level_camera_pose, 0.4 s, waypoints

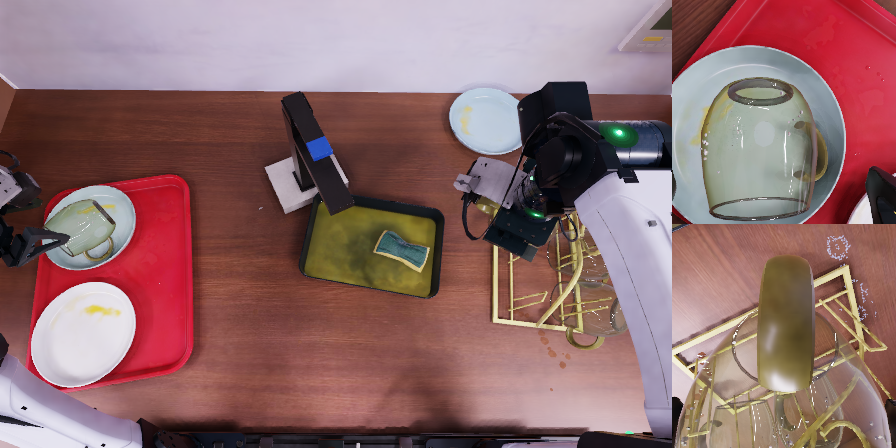R 280 506 208, 25 96 15, 49 -26 83, 91. L -503 576 228, 38 85 36, 70 -2 -71, 95. Camera 707, 0 93 36, 100 0 0
R570626302525596515549474583091 L374644307538585536570498429095

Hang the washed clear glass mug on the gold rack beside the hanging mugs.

R570626302525596515549474583050 L372646308538585536571499429096
